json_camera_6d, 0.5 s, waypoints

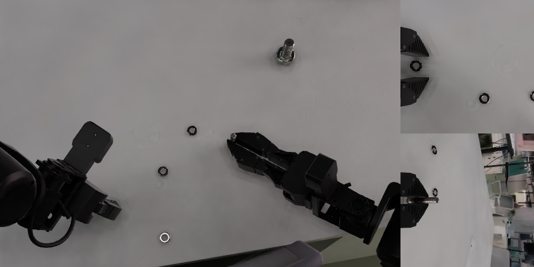R 67 18 1058, -78 -43 45, 58 -77 27, 9. L -179 123 1036, 11 18 98, 82 54 -19, 34. Camera 1033, 0 -33 -94
{"right": {"position": [0.067, 0.018, 1.058], "rotation": [-0.232, -0.472, -0.851, 0.576, -0.772, 0.271], "gripper": 0.009}, "left": {"position": [-0.179, 0.123, 1.036], "rotation": [0.558, -0.825, 0.090, 0.822, 0.536, -0.191], "gripper": 0.034}}

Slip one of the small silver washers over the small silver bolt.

{"right": {"position": [0.067, 0.018, 1.058], "rotation": [-0.233, -0.472, -0.851, 0.576, -0.772, 0.270], "gripper": 0.000}, "left": {"position": [-0.178, 0.122, 1.037], "rotation": [0.558, -0.825, 0.092, 0.823, 0.536, -0.191], "gripper": 0.033}}
